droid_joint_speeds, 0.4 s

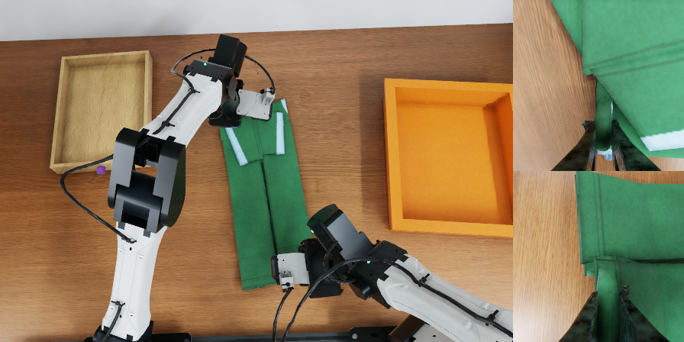R joints 39 70 22 -18 -23 -52, 140 -52 54, 5 54 -84, 99 6 10, 12. L joints -20 141 115 -47 -1 78, 512 68 28, 27 -9 -96, -95 11 -28, 12. Camera 15 10 903, 37 1 -93, -3 -100 -2

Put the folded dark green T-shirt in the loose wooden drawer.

[0.01, -0.06, 0.09, -0.02, 0.09, -0.04, 1.00, 0.00, -0.15, -0.12, 0.06, -0.08, 0.00, 1.00]
